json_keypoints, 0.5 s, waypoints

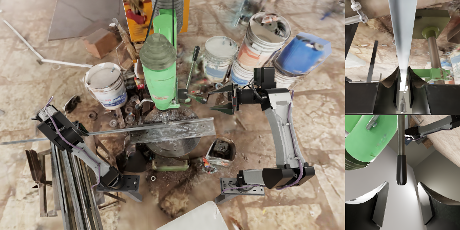R 218 -112 439, 10 96 -24, -70 -10 -71, 53. L 254 532 43, 2 -22 -97, 99 16 -1, 12. Camera -182 15 1000, 51 3 -86, 3 -100 -2
{"right": {"points": [205.7, -227.7, 468.1, 243.6, -108.1, 465.1, 192.4, -115.8, 413.0]}, "left": {"points": [251.1, 558.7, 160.2, 269.8, 534.4, 43.0, 237.9, 529.2, 43.5]}}

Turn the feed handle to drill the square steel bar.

{"right": {"points": [211.2, -194.0, 461.6, 246.0, -75.1, 454.5, 201.6, -81.3, 410.6]}, "left": {"points": [252.6, 548.7, 159.9, 265.4, 524.5, 42.7, 245.6, 521.1, 42.9]}}
